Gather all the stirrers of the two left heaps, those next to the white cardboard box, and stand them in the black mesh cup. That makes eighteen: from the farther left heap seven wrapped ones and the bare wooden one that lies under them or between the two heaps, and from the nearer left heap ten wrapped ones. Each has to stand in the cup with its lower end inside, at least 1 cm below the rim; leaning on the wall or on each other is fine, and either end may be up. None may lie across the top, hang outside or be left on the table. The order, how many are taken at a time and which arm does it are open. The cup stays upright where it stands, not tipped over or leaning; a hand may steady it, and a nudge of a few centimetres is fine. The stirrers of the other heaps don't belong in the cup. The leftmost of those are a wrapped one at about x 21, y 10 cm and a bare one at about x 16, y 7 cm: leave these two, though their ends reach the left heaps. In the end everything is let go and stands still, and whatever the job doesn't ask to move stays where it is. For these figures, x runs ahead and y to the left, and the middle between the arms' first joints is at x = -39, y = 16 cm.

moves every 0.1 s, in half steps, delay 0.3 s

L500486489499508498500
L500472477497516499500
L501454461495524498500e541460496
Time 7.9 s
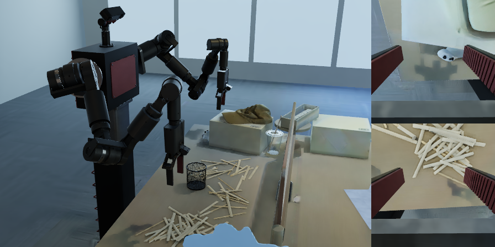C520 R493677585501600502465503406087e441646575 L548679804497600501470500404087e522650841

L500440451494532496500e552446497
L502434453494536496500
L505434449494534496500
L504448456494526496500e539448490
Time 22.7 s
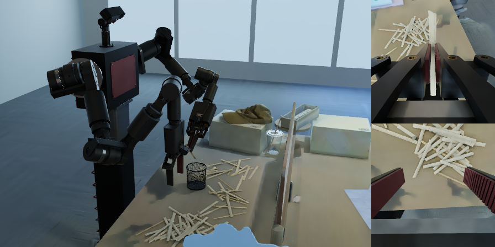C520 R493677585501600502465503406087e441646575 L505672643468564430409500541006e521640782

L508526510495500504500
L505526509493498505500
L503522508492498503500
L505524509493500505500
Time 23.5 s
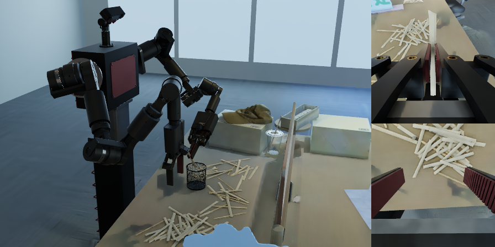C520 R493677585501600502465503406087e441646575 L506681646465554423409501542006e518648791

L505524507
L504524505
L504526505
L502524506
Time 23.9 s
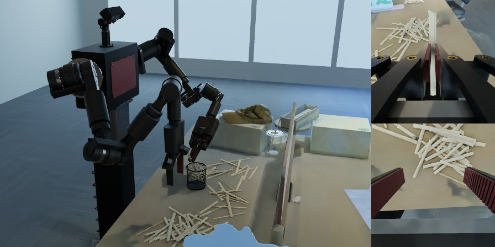C520 R493677585501600502465503406087e441646575 L507686647465552422409500541006e518650795

L502524506
L502526506
L501520504
L501508502500500500514
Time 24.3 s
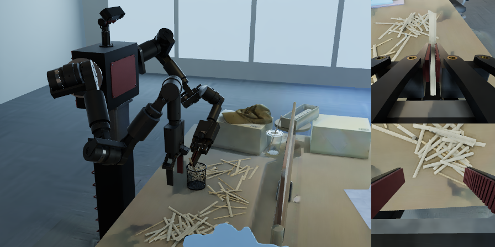C520 R493677585501600502465503406087e441646575 L508690648465552422409501541006e517651796

L500500500500500500514e507494502
L500500500500500500511
hold
hold
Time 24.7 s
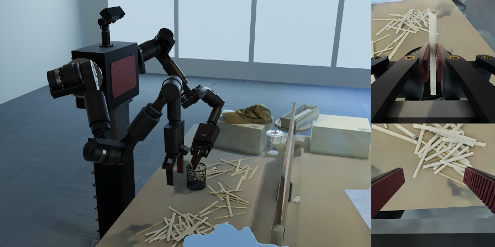C520 R493677585501600502465503406087e441646575 L508694649465552422409500541012e516652796

hold
hold
L504482505507504495500
L507464513511508490500
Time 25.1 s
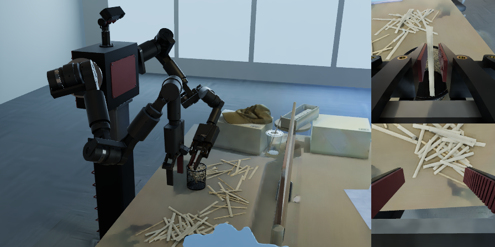C520 R493677585501600502465503406087e441646575 L508694649465552422409500541018e518650796

L512448523517514481515
L515442535522518477515
L520442544521518476511
L521450554522518477500
L521456558524518477500
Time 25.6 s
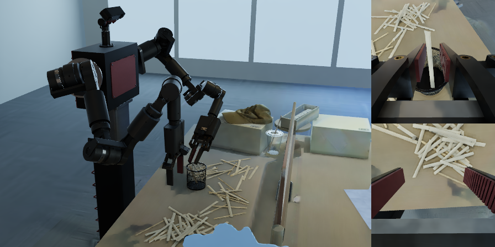C520 R493677585501600502465503406087e441646575 L509686654464566433413503549030e525642793

L519456561524518477500
L519456561522518477500
L521458560522516479500
L517466547519514483500
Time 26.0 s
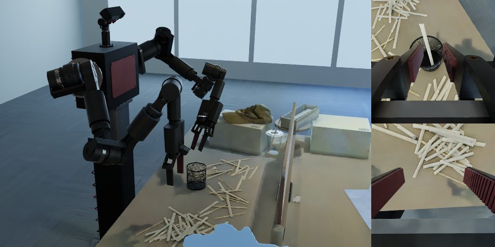C520 R493677585501600502465503406087e441646575 L513678665468580449420507560031e532630788

L513472536514510486500
L507484519506506494500
L503494503
hold
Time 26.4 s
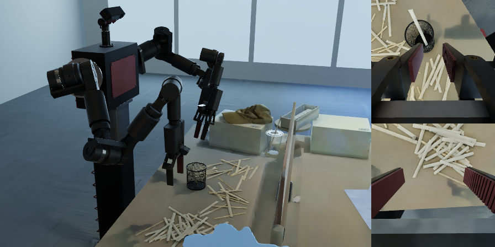C520 R493677585501600502465503406087e441646575 L516669678476591466429507570031e536618783

hold
hold
hold
L506534511504502494500e493512498
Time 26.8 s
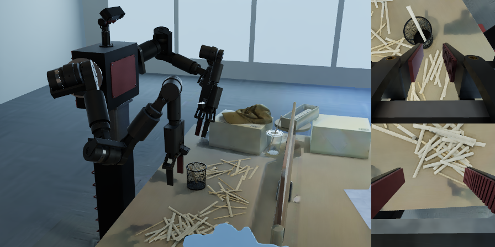C520 R493677585501600502465503406087e441646575 L517668678476591467430507571031e535617782

L520612538519510481500e476544493
L528688575532520472500e456574488
L522712598539526467500e443588488
L510682600538526470500e440582493
L499614570526518482500e456554496
L495548529511506494500e481524500
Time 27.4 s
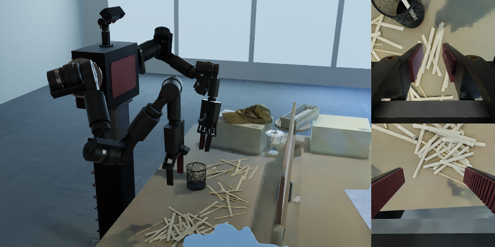C520 R493677585501600502465503406087e441646575 L523700691492599487441506581031e530626781

L498510505
hold
hold
hold
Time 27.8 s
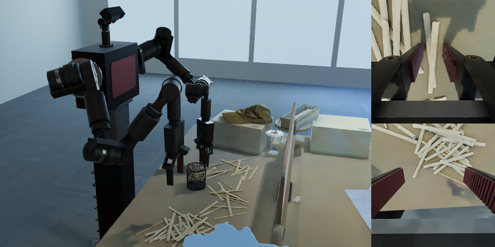C520 R493677585501600502465503406087e441646575 L523715701499600500449500586031e523635780

L503502501
L504504501
L506506500
L504504501
L503504501
L501506502
L500506500
L500504500
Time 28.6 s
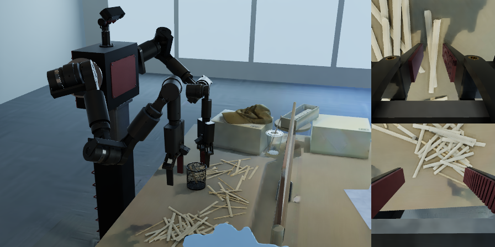C520 R493677585501600502465503406087e441646575 L523716700499600499449500586031e523635780

L500504500e507492502
L500506500e508492504
L503504501
L502504499
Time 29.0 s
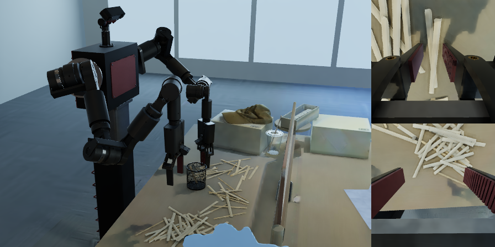C520 R493677585501600502465503406087e441646575 L523718701499600500449500586031e523635780

L500504500
L500504500
L500502500500500500495
L500502500500500500495
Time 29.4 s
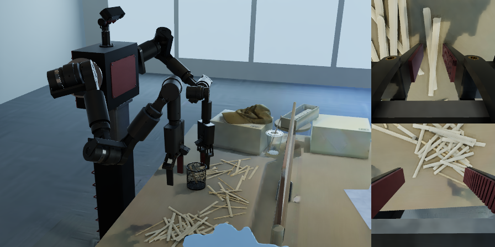C520 R493677585501600502465503406087e441646575 L524718701499600500449500586031e524635781

L502502499500500500492
L500500500500500500492
L500500500500500500492
L500500500500500500492
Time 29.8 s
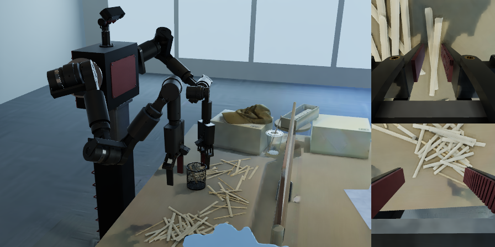C520 R493677585501600502465503406087e441646575 L524718700500600499449501586025e524635780

L500502500500500500493
L500502500500500500494
L501502502500500500495
L501502502500500500495
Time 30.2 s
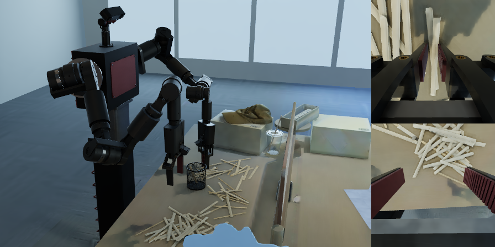C520 R493677585501600502465503406087e441646575 L524718700500600499449501586012e524635780

L498502501500500500495
L498500501500500500495e507492502
L500500500500500500495e507492502
L501502502500500500495
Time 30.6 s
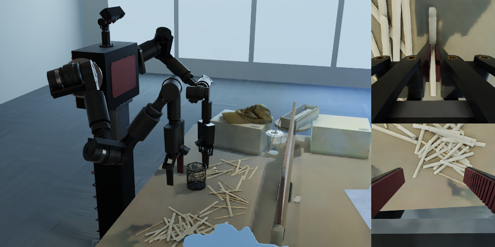C520 R493677585501600502465503406087e441646575 L524718700500600499449501586006e524635781

L500502500500500500506
hold
L498480501
L501460502
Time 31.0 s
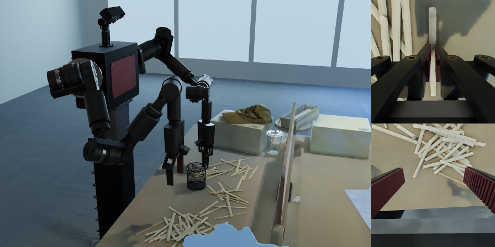C520 R493677585501600502465503406087e441646575 L524718700500600499449501586006e525633781

L497448486497492503500
L495436468493484505500
L492442452487476507500
L490450442486470507500
L488454436486468507500
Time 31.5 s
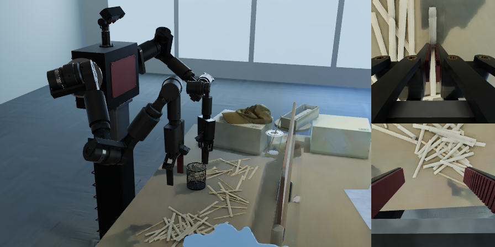C520 R493677585501600502465503406087e441646575 L524709698498600498443501582006e526631779

L488454436484468508500
L486456437484470508500
L489456438486470507500
L486454437484468508500
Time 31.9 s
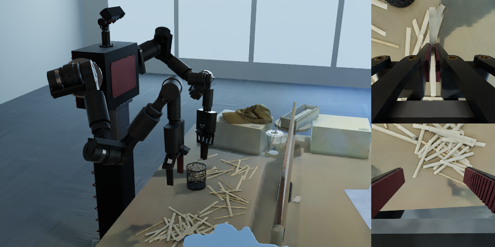C520 R493677585501600502465503406087e441646575 L521699686494599486424505565006e526629776

L486454437484468508500
L487456439486470507500e502482487
L489456438486470507500e502480487
L491454439484470508500
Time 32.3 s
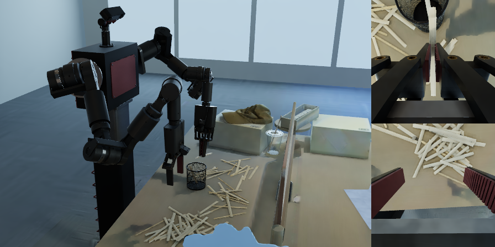C520 R493677585501600502465503406087e441646575 L519690673494596473410506543006e525627774

L489454438484468508500
L487454439486468507500
L486454437486470507500
L488458443479478505500e504492501
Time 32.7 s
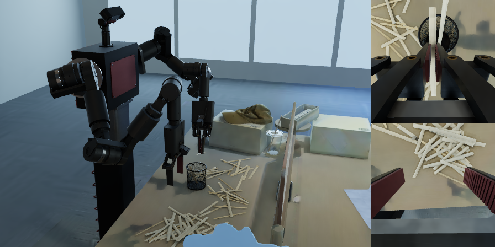C520 R493677585501600502465503406087e441646575 L517681660497592461402504518006e524625771

L489464451473484503500e514506521
L496470463468492501500
L496476470464500500500
L497480473464500500500
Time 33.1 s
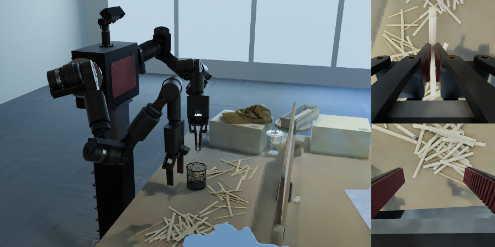C520 R493677585501600502465503406087e441646575 L513671647501585447400500499006e523626771

L496480476466500499500
L498492488481500500500
hold
Le507492502
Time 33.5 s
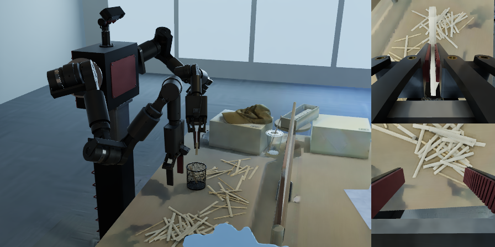C520 R493677585501600502465503406087e441646575 L512665640501567426400501499006e524634779

Le506492500
hold
hold
hold
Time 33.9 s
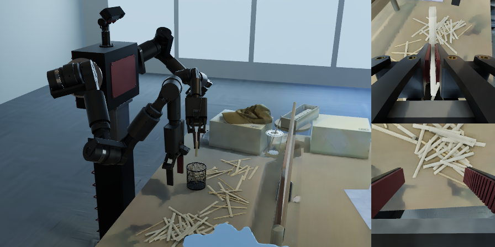C520 R493677585501600502465503406087e441646575 L513666640501566425400500498006e523638783

L499510503497500499500
L498522507494500500500
L499522509
L501524510496500499500
L501526508492500501500
L499526509494500500500
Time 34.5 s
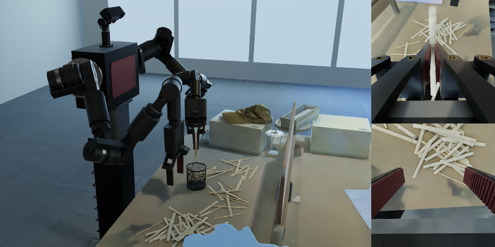C520 R493677585501600502465503406087e441646575 L512669641501564423400500498006e523640786

L500526511494500500500
L500528511492500501500
L499526509
L499526509494500500500
